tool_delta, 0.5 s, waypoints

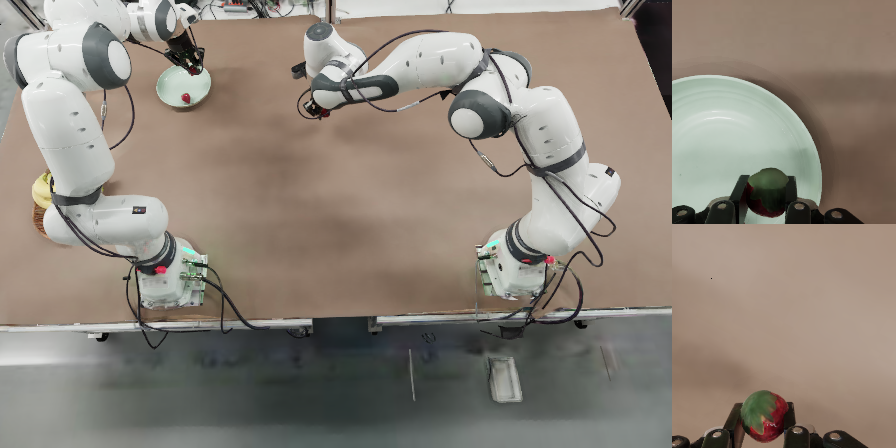R -40 1060 795, 0 100 3, 86 -2 52, 27. L -506 1049 975, 0 100 1, 100 0 3, 25. Camera 1131, 0 94 35, 100 0 0

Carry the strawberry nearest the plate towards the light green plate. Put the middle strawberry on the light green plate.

R497453540503497516473 L528452542501498499475
